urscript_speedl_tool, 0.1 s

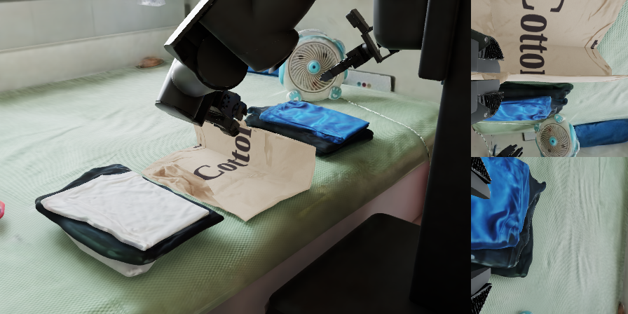R 273 352 1503, -73 58 36, 44 0 90, 82. L 3 370 1121, 27 51 82, 39 -84 39, 9. Camera 527, 0 38 92, 100 1 0

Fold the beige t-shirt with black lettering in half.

speedl(in_tool([0.000, 0.000, 0.000, 0.00, 0.00, 0.00]), a=5) # right
rq_move(0) # right
speedl(in_tool([0.014, -0.091, -0.028, -0.36, -0.02, -0.02]), a=5) # left
rq_move(255) # left
